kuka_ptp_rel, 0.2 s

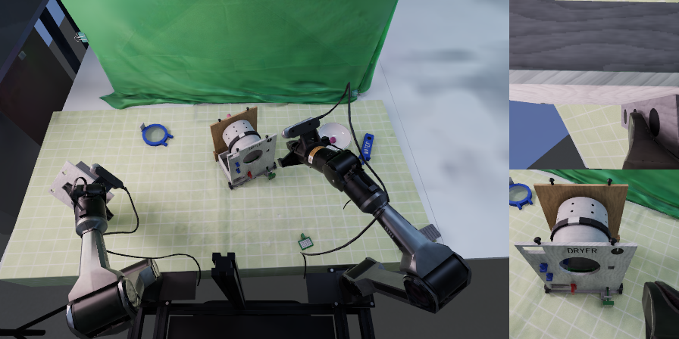R joints 31 71 -62 -11 29 7, 315 -108 271, 68 37 -63, 49 -87 2, 0. L joints 24 58 -39 27 49 43, 183 464 155, 24 49 -84, -43 -72 -55, 16. Camera -136 -10 934, 49 0 -87, 1 -100 0

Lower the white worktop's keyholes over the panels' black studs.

R: PTP_REL {A1 0.10, A2 0.01, A3 -0.01, A4 -0.25, A5 0.10, A6 0.32}
L: PTP_REL {A1 -1.43, A2 1.23, A3 -2.54, A4 -3.22, A5 0.88, A6 -6.01}
L: GRIP(0.0)
